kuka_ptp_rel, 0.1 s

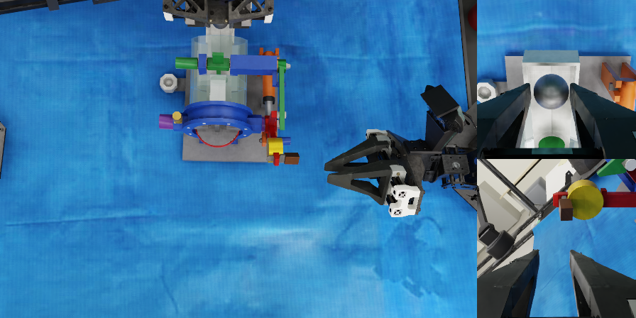R joints 19 4 78 18 -83 41, -45 -152 163, -3 100 1, 73 3 -68, 19. L joints 19 27 -15 11 74 -74, 195 13 142, 20 -1 -98, 0 -100 1, 24. Camera -168 -2 809, 21 -2 -98, 1 -100 2

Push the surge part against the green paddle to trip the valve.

R: GRIP(18.2)
L: PTP_REL {A1 0.01, A2 0.00, A3 0.08, A4 -0.02, A5 -0.06, A6 0.00}
L: GRIP(0.0)
